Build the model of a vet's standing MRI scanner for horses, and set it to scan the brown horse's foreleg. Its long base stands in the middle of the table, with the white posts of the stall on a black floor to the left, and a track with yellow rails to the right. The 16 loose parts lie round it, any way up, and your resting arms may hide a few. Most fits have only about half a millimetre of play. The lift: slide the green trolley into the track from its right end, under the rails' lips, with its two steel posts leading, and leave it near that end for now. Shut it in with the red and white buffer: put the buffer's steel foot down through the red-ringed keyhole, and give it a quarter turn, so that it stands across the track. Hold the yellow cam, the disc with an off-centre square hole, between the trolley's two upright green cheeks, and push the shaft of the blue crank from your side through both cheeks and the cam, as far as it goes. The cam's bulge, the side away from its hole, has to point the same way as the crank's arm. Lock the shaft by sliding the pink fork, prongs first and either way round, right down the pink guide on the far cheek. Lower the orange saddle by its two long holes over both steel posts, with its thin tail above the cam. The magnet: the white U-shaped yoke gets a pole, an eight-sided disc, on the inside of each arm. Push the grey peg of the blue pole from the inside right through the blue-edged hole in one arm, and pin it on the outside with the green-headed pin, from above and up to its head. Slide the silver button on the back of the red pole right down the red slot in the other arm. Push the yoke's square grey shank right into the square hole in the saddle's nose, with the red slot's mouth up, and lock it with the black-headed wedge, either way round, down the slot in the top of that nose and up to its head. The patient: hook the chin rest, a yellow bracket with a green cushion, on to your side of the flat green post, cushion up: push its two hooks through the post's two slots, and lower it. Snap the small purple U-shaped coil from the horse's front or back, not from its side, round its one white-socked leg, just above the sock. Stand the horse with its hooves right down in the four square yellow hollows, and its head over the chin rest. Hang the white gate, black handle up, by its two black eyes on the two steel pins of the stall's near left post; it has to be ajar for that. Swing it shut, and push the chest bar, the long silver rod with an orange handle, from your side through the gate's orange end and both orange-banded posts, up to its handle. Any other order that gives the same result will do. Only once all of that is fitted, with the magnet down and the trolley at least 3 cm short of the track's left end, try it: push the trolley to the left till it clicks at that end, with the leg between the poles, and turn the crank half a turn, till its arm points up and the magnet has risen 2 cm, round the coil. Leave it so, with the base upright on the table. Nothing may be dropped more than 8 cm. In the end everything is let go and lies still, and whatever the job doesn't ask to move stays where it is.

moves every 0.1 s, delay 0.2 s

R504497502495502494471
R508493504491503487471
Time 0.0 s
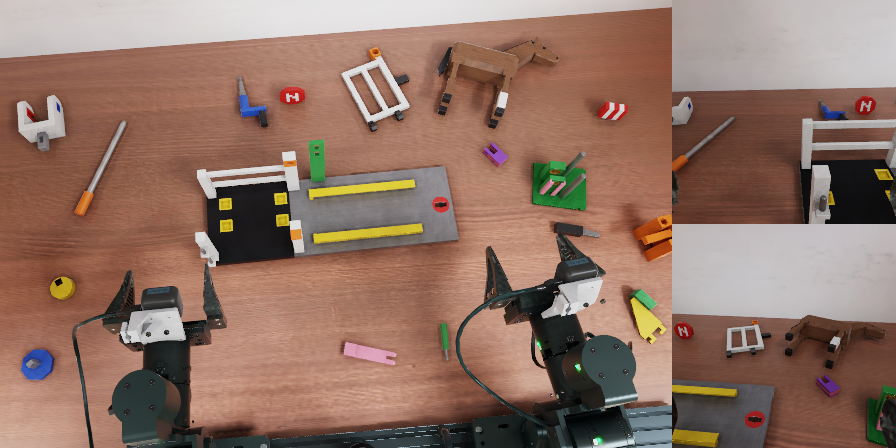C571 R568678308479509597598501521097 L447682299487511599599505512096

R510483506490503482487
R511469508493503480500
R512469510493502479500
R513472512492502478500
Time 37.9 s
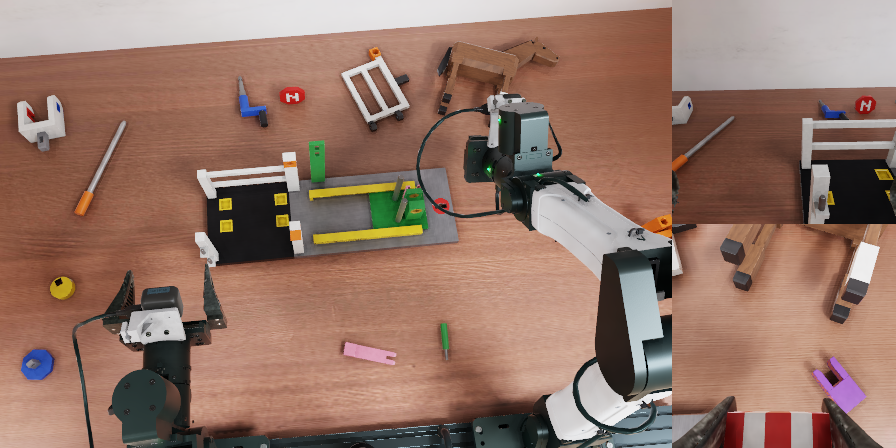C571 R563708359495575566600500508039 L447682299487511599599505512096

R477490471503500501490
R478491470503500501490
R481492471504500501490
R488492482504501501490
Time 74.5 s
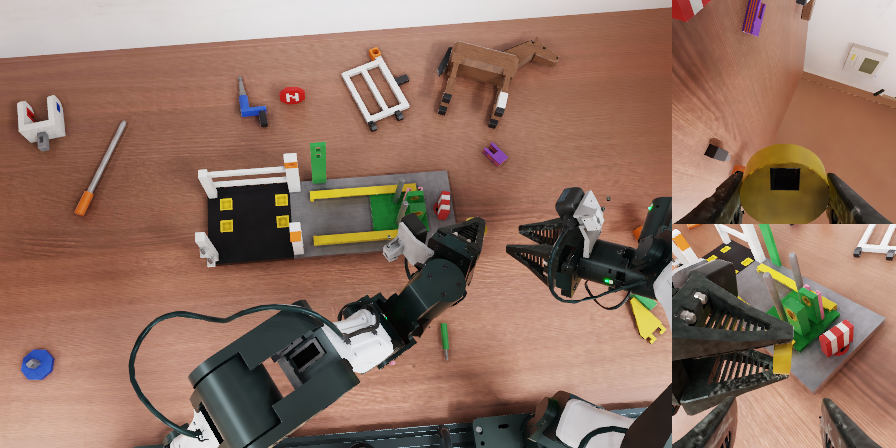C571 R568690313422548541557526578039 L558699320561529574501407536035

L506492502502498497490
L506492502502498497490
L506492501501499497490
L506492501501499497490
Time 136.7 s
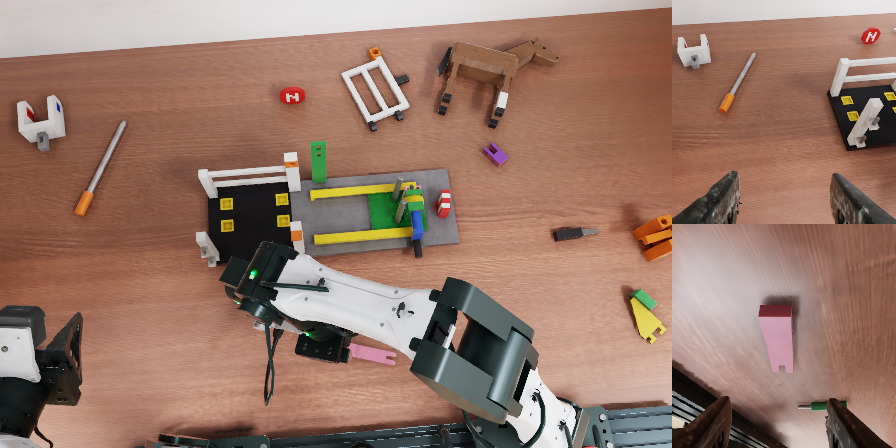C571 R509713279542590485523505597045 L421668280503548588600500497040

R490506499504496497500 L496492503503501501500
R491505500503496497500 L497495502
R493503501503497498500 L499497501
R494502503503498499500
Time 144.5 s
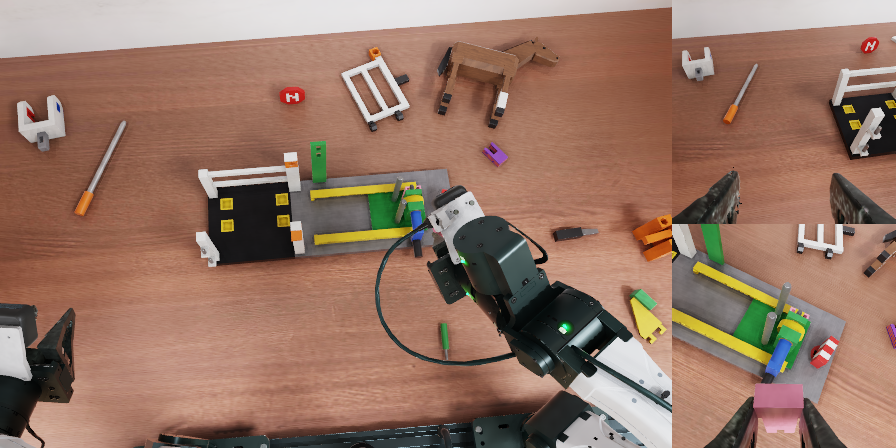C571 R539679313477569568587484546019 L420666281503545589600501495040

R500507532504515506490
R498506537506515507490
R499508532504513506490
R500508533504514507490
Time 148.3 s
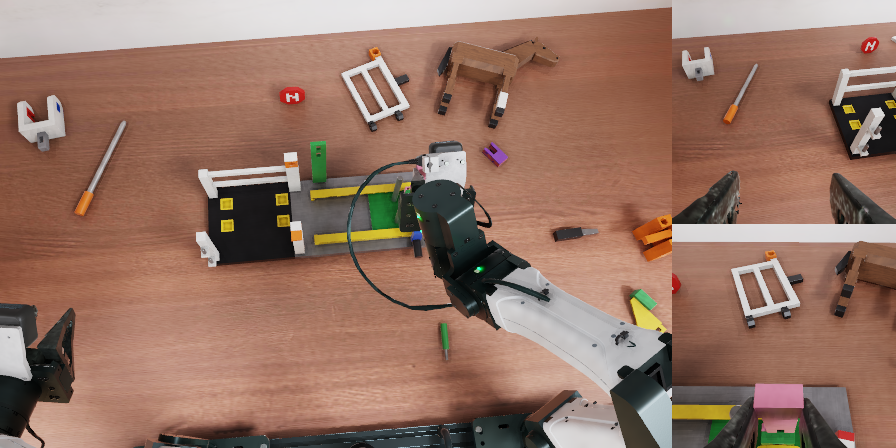C571 R536692340491551586599500510019 L420666281503545589600501495040

R500508499499500499490
R500509498
R500506499
R501505499
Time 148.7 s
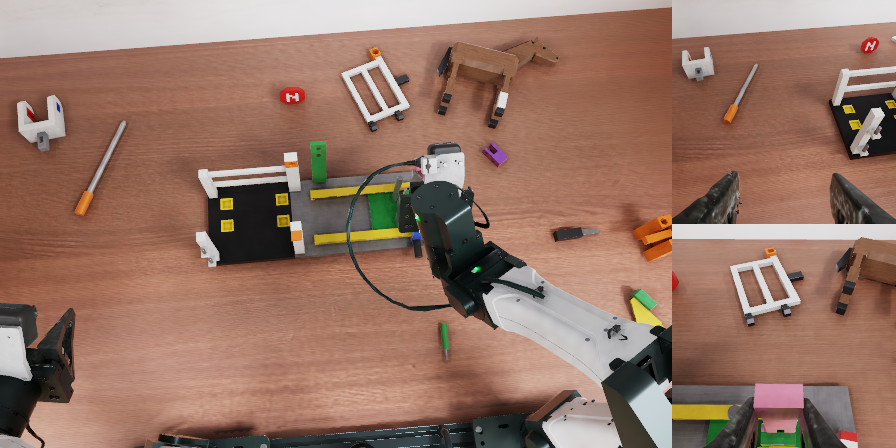C571 R536693340491551586599500510019 L420666281503545589600501495040

R501504499
R501504498
R501504498
R501504499
R501503499
R501503499
R501502499
R501502499
R500502499
R501502499
R501502499
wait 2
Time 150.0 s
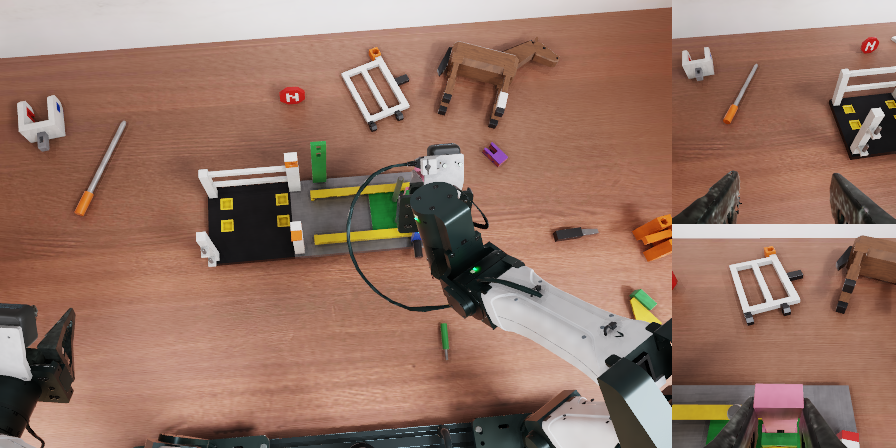C571 R536694340491551586600500510019 L420666281503545589600501495040

hold
R499505500
R498508500500500501490
R499508500
R499507500
R498506500
R498508500
R498505500
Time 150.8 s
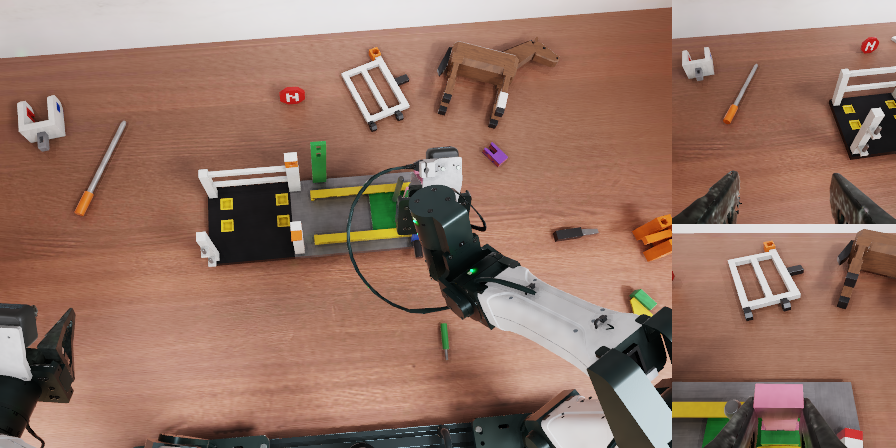C571 R536697340491551586600500510019 L420666281503545589600501495040

R498504500
R498503500
R498502500
R498500500
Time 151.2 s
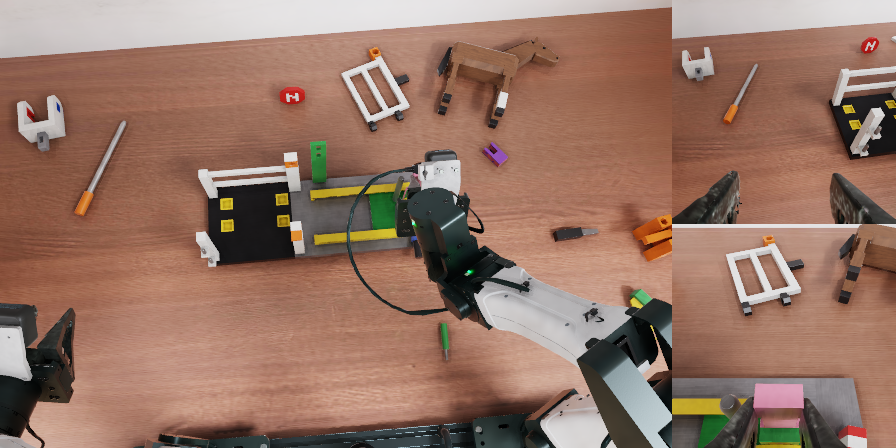C571 R536699340492551586600500510019 L420666281503545589600501495040

R497499500
R498499500
R498499500
R498499500
R498499500
R498500500
R498499500
R498499500
R498499500
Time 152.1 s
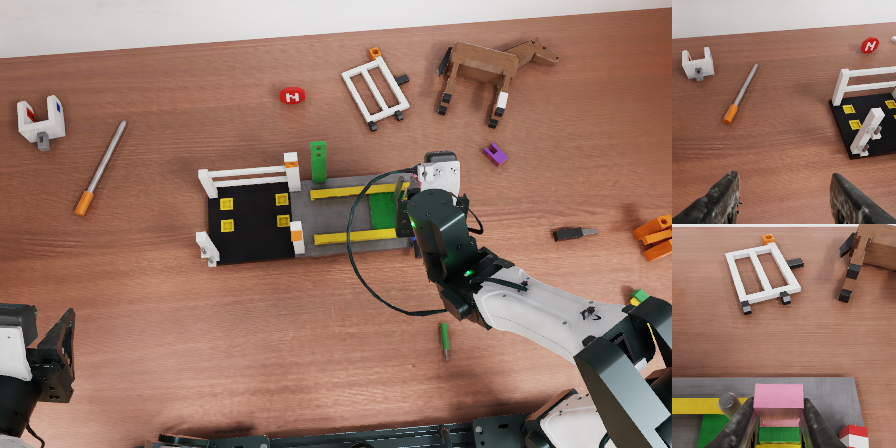C571 R536700340492551586600500509019 L420666281503545589600501495040

R498500500
R498499500
R498499500499499500514
R498499500499499501512
R498499501500499501508
R497498501
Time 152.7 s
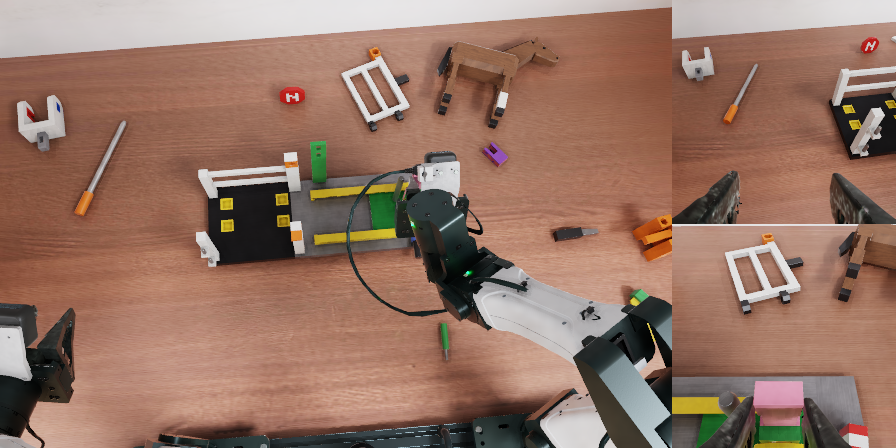C571 R537700340492551586600500509026 L420666281503545589600501495040

R497498501
R497498501
R497498501
R498498501
R499498501
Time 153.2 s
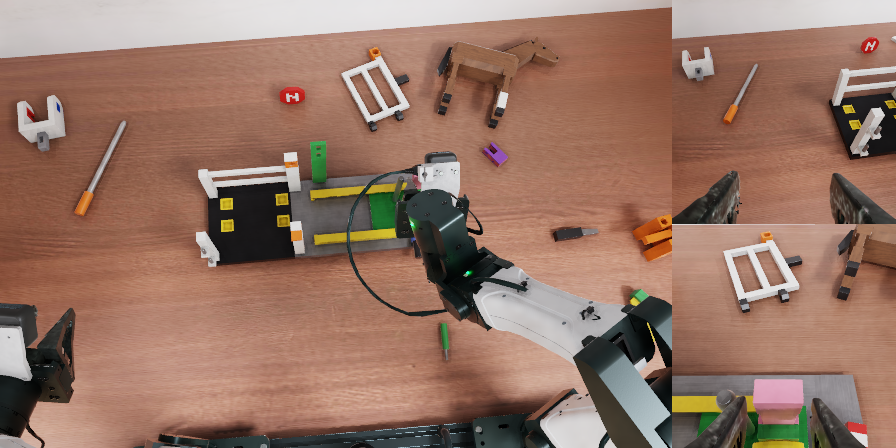C571 R537700340492551585600500509030 L420666281503545589600501495040

R500498501
R500498501
R501498501
R501498501
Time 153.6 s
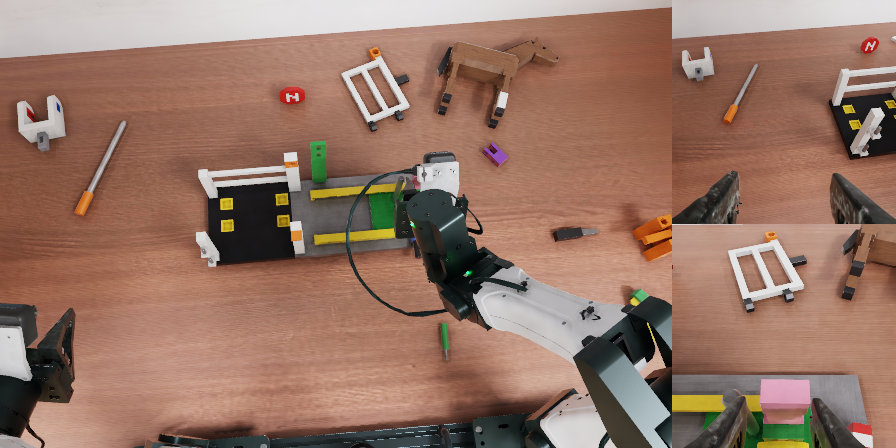C571 R536700340491552585599501510030 L420666281503545589600501495040

R501498501
R501498501
R500498501
R500498501
R500498501
R500498501
R501493490
R503487479
R506482472500502501500
R511479472500504501500
R525483486497510503540
R538487498495514504540
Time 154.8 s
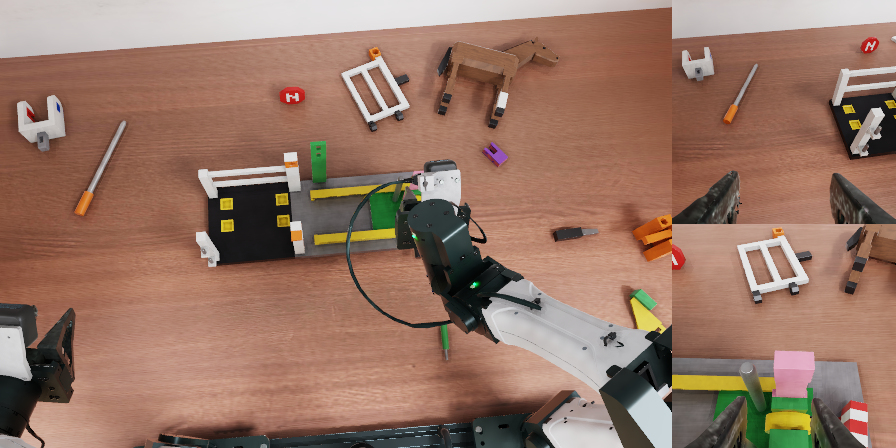C571 R536697334489553584599501512030 L420666281503545589600501495040

R539489507495515506532
R539482510495516509515
R537476509495515511507
R530476507498513510500
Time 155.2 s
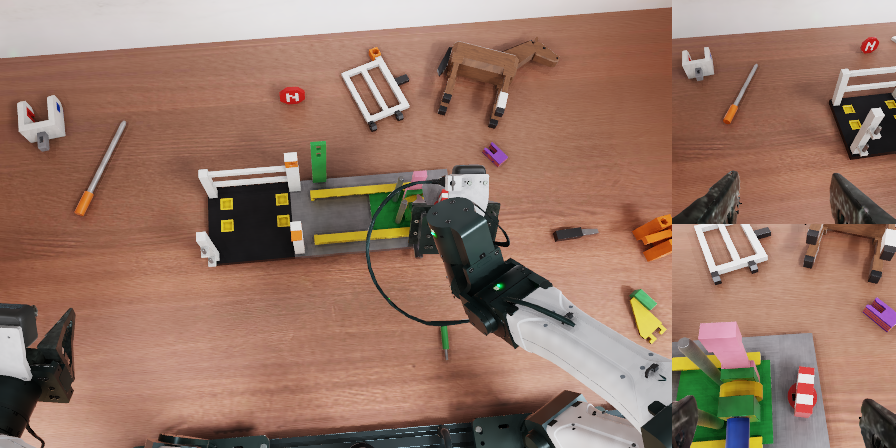C571 R547697331499562579600501500080 L420666281503545589600501495040

R529476505498513510500
R533479501496514510500
R530479502498513509500
R530478503498514510500
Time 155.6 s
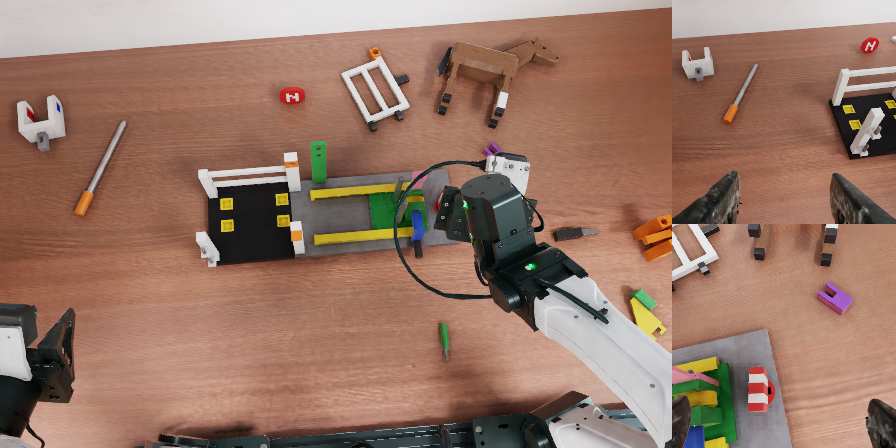C571 R559694332507569572599506485083 L420666281503545589600501495040

R534480501496515509500
R528482502498513508500
R529482503498514508500
R535485502495515508500
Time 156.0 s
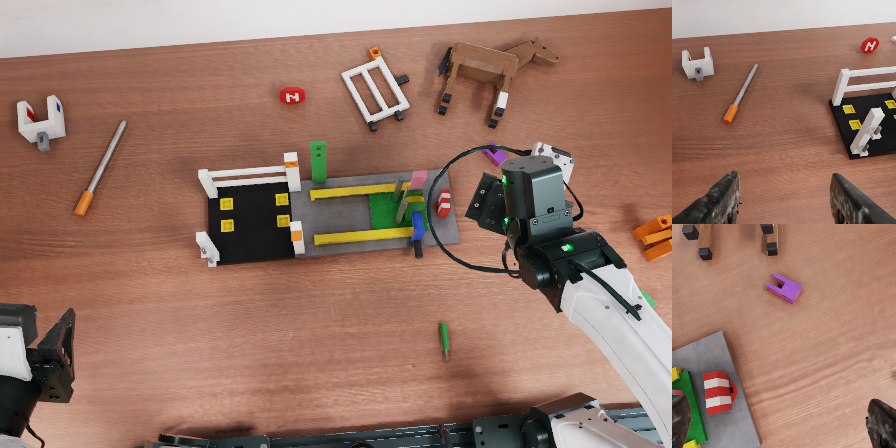C571 R570691331513576564594510469083 L420666281503545589600501495040

R529486503497513506500
R530491504495513506500
R534495501492515506500
R530495503495513505500
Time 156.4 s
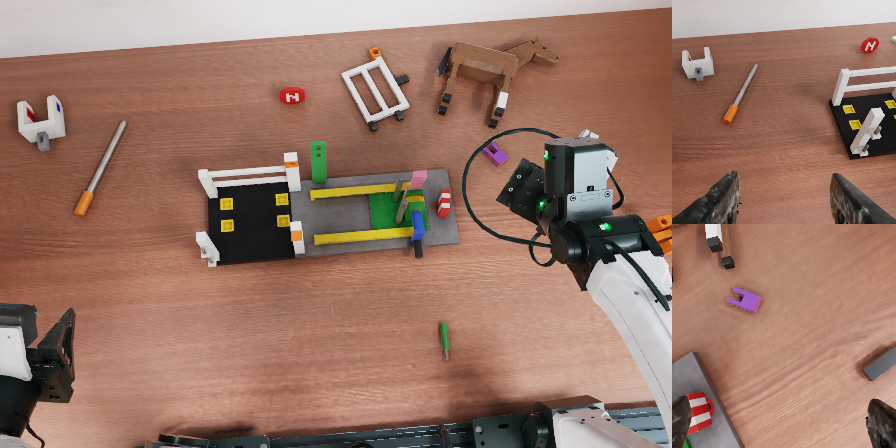C571 R580688331517581556588513455083 L420666281503545589600501495040

R530495504496513505500
R535497502493514506500
R531497502494513505500
R532499503495513505500
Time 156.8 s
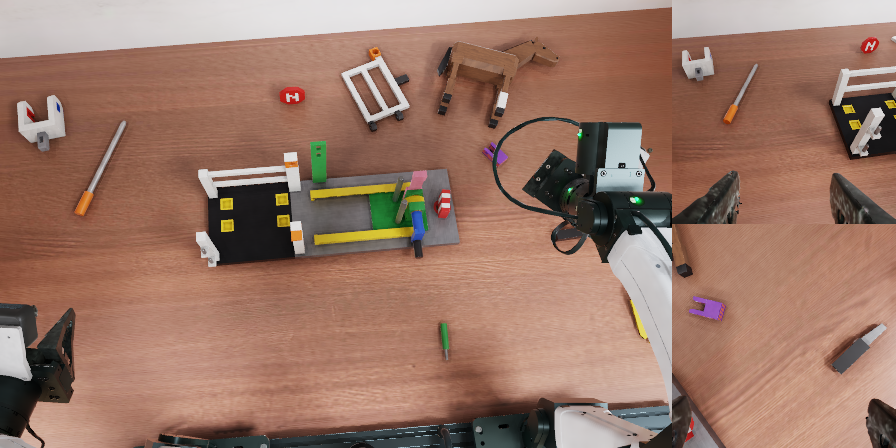C571 R591688330520587545580512441083 L420666281503545589600501495040

R535500501494514506500
R534501501494513505500
R535503500494513505500
R537504499493513506500
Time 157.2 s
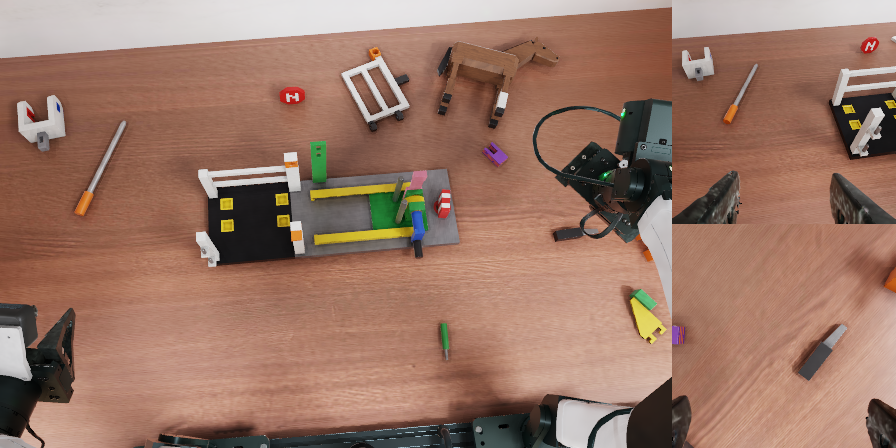C571 R602690330521592534570510429083 L420666281503545589600501495040

R536504499494513505500
R536506497494513506500
R537507495494513506500
R536506494495513506500
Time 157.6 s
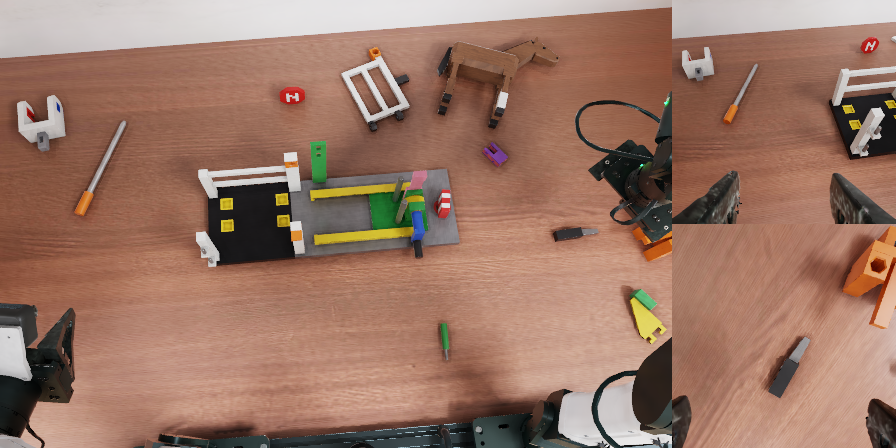C571 R613692330519596522559507420083 L420666281503545589600501495040

R534507492495513506500
R531506492495512506500
R530506492496511505500
R525506493496509505500
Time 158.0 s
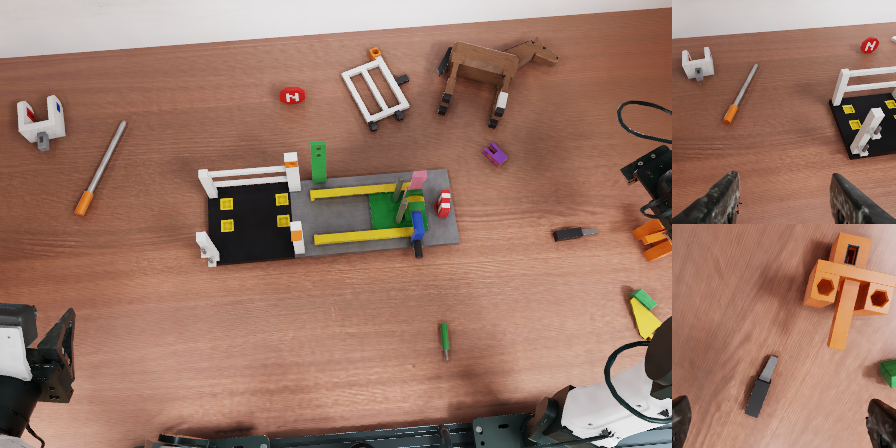C571 R626696327514598511546503411083 L420666281503545589600501495040

R516502496498506503500
R513502497499505502500
R513501496499505502500
R514502494498506502500
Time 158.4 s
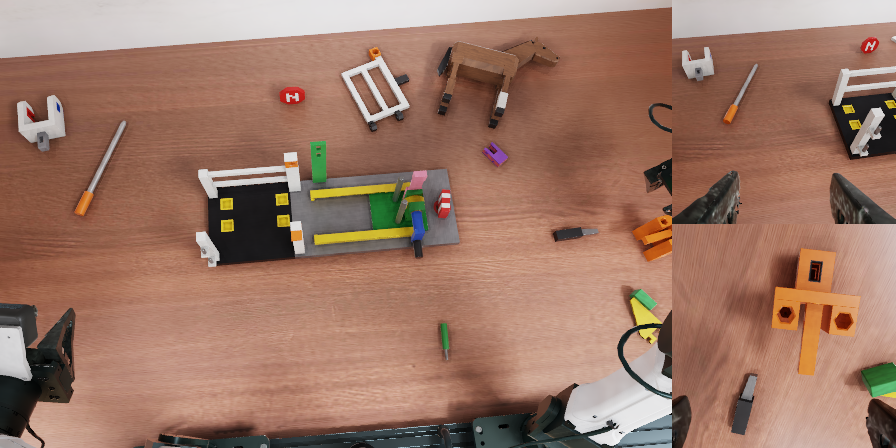C571 R631698325511599507540502408083 L420666281503545589600501495040

R513502494498506502500
R512502495498505502500
R512501495498505502500
R512502495499505502500
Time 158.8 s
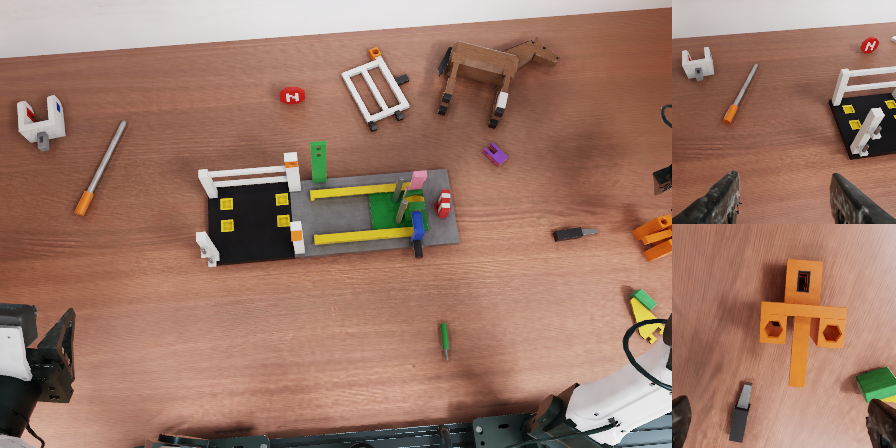C571 R634699324510599505536502407083 L420666281503545589600501495040

R510501496499504502500
R508500497499503501500
R506500498
R504499498
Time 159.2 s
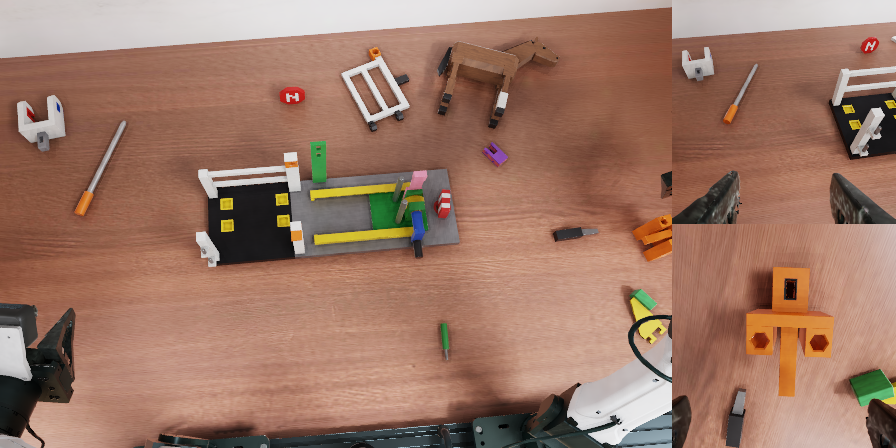C571 R637700323508600504533501406083 L420666281503545589600501495040

R504499498
R504499498
R504499498
R504499499
R503500499
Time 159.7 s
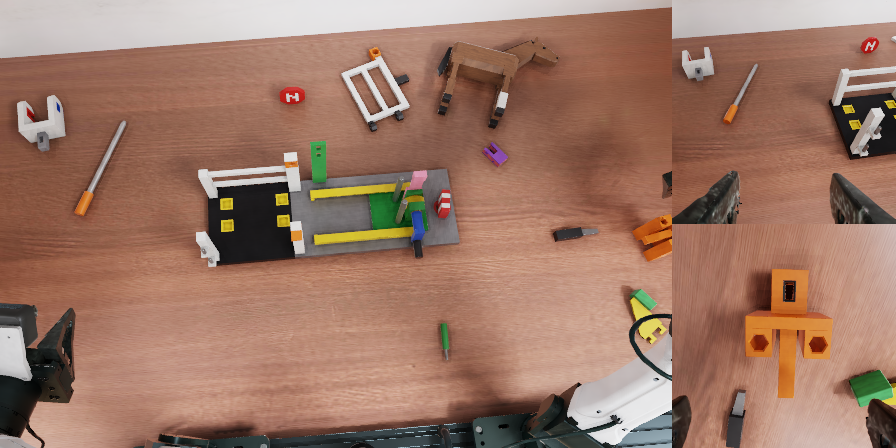C571 R637700323508600504533501406083 L420666281503545589600501495040

hold
hold
hold
hold
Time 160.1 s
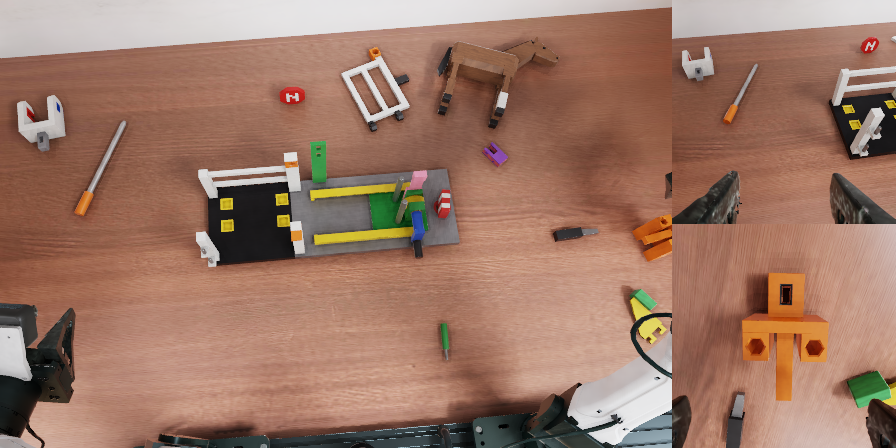C571 R638700323507600503532501405083 L420666281503545589600501495040

R502511500
R504522501500501499500
R503521499
R498526493
R498526493
R498523493
R497522492
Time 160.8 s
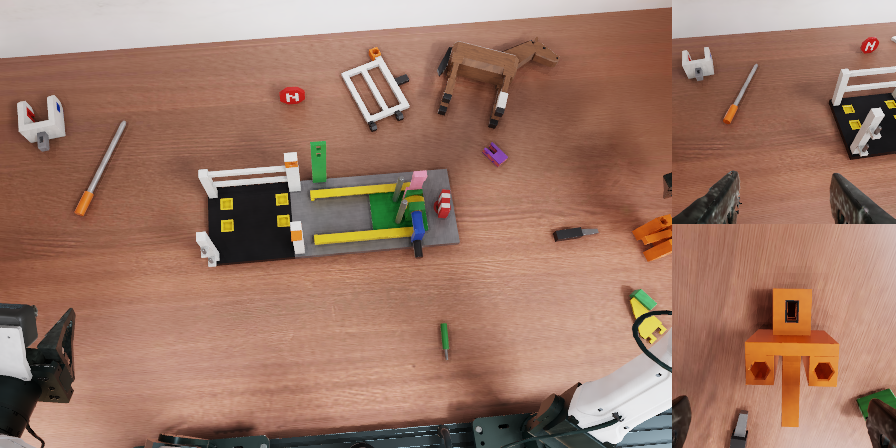C571 R640704325509599505531502405083 L420666281503545589600501495040

R498520493
R498519493
R497519493
R497518493
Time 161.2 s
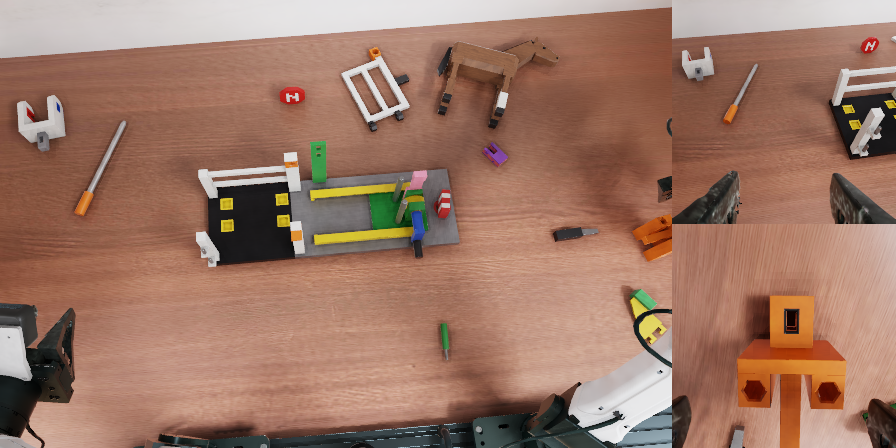C571 R640709325509599505530502405083 L420666281503545589600501495040

R496517493
R496517493
R497518493
R497516493
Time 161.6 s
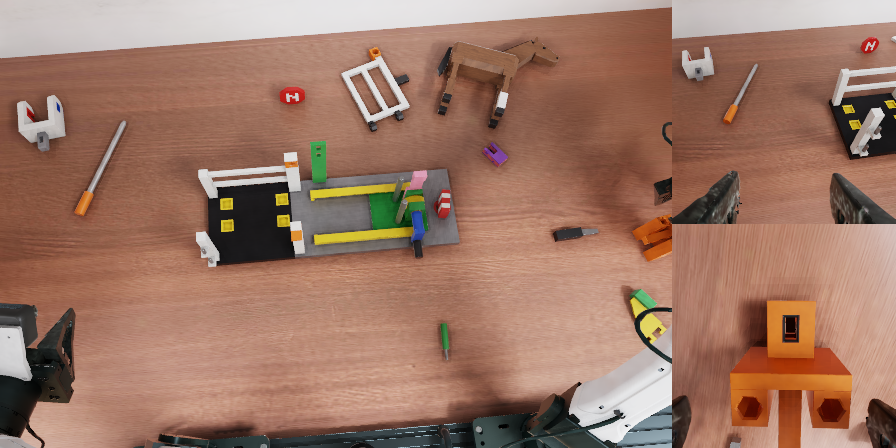C571 R640712325509600505530502405083 L420666281503545589600501495040

R496513493
R496510493
R496509493498499500488
R496509493498499500488
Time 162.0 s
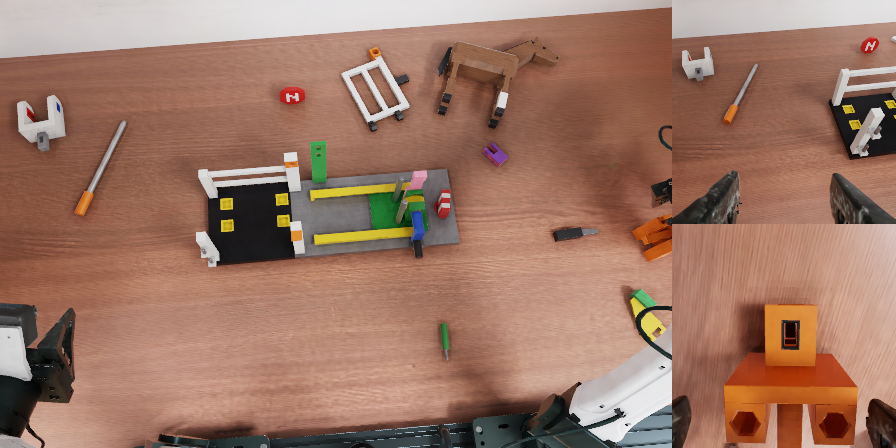C571 R641714325508600505530502405083 L420666281503545589600501495040

R496508493498499500494
R497504495
R499501498
hold
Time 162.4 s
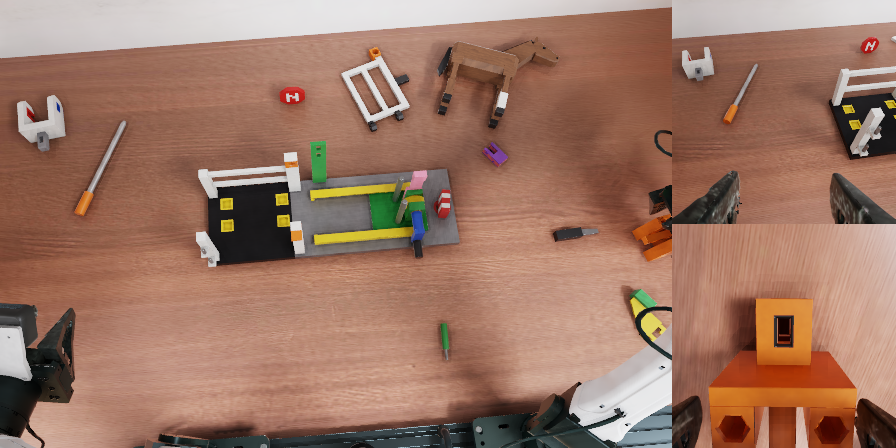C571 R640716323508600503530501405073 L420666281503545589600501495040

R500499500500499499492
R500498500500499499492
R500498500
R500498501
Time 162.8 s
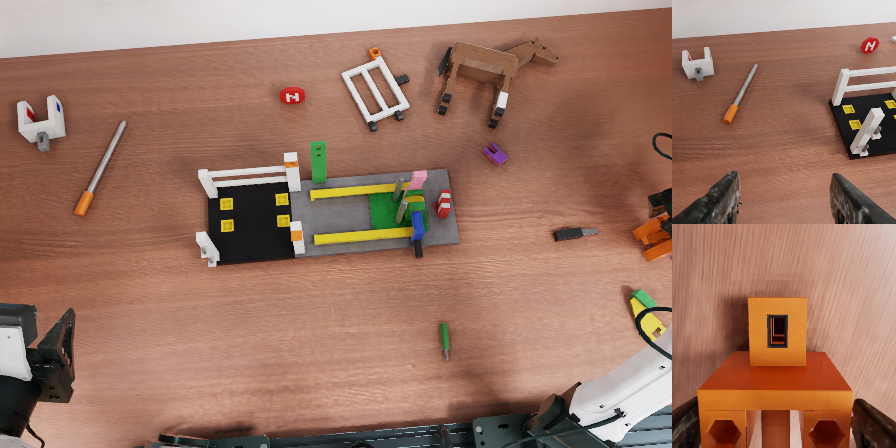C571 R640716323508600503530500405067 L420666281503545589600501495040

R500498501
R500497501
R500498500501500500479
R501498500501500500479
R500498501501500500487
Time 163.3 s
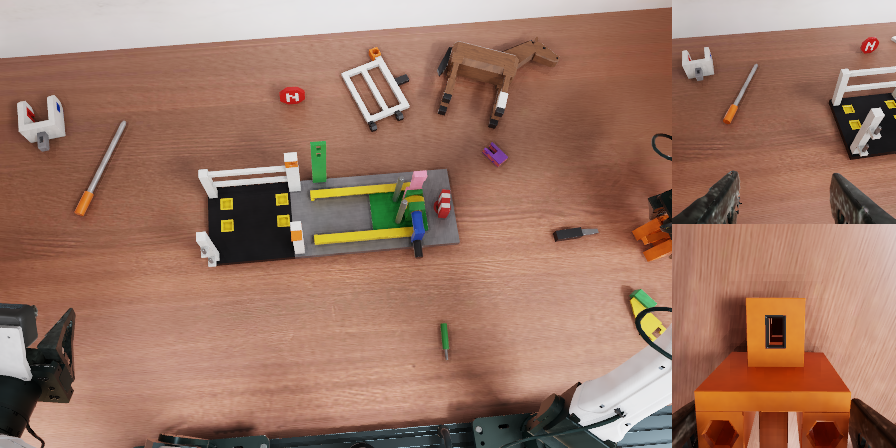C571 R640717323508600502531500405062 L420666281503545589600501495040

R499498501501500500487
R499498501501500500487
R500498501
R500498501
R500498501
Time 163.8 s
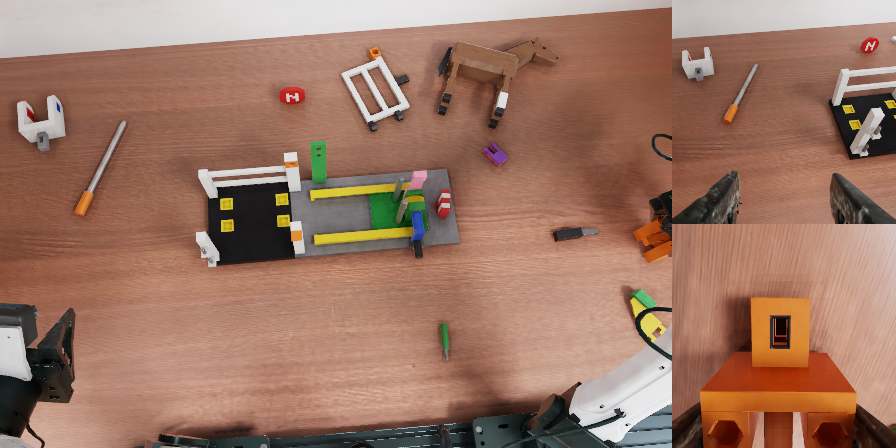C571 R640716323509600503531500405058 L420666281503545589600501495040

R500498501
R500498501
R500498501
R500498501
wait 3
R499488499 L510509508495506499500
R499477498 L520518516489511498500
R500477500 L517517513489509498500
R496475513502494499490 L519522511486506497500
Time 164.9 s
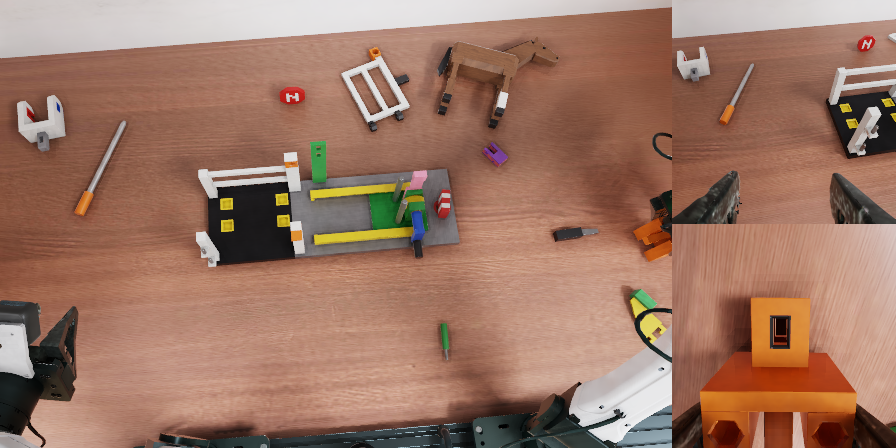C571 R639715322508600502531500405058 L422666283507547588600502491040

R488476521502488499490 L522526513484507499500
R488481519502489499490 L519524510486505498500
R482481523503486499490 L521525509485504499500
R479481523502483500490 L524526512484505502500
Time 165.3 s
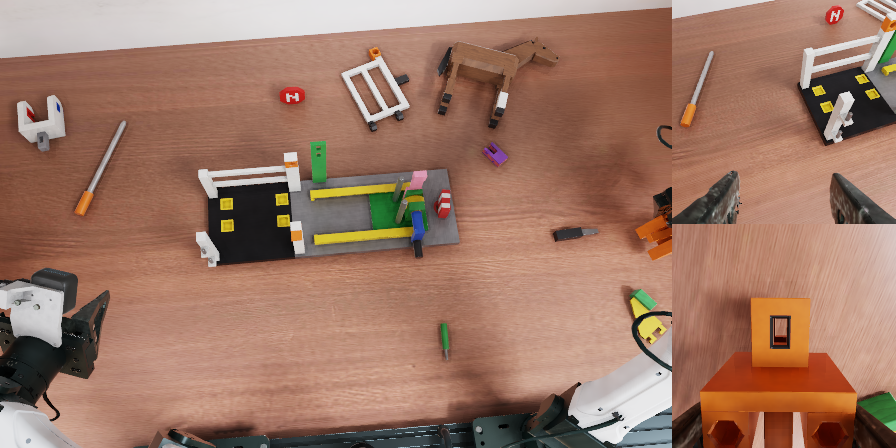C571 R637709323507600502536499407058 L429671289519557580597501477040

R481482522502484500490 L523524511485504502500
R481481522503484499490 L523523510486501504500
R480482520503484499490 L525522512487501506500
R477481520503483499490 L529522513487501507500
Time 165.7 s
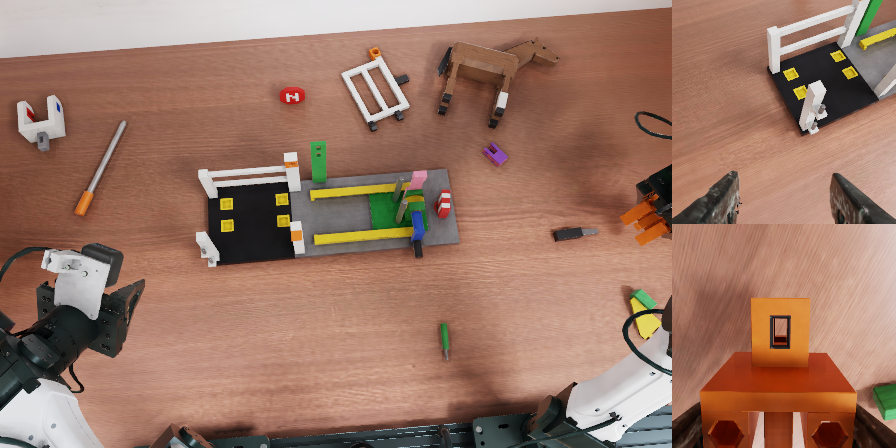C571 R630706328505600503550500413058 L438677295526567570594500466040

R476480520503483500490 L529520514489498508500
R476481519502483500490 L528519514492496508500
R477481519503483500490 L527517515494495508500
R483485515503487499490 L514514509495493506500
